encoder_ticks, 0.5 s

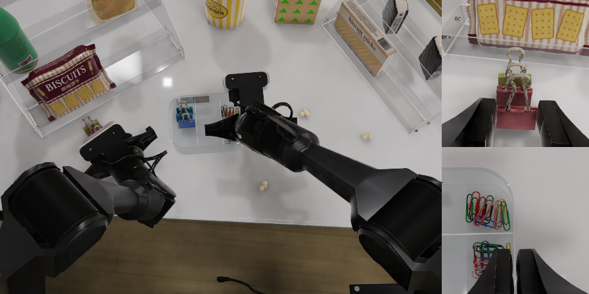R joints 41 114 -76 -26 34 58, 363 -32 44, 42 4 -91, 11 -99 1, 2. L joints -45 119 -43 -89 -58 16, 332 242 25, 68 57 -47, 64 -77 -2, 30. Camera 7 6 850, 36 1 -93, 4 -100 0
2515,3346,1184,1751,2436,2703,2,1540,3407,1563,1032,1384,2226,30

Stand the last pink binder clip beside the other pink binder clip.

2515,3346,1184,1751,2436,2703,0,1557,3421,1565,1061,1373,2198,27
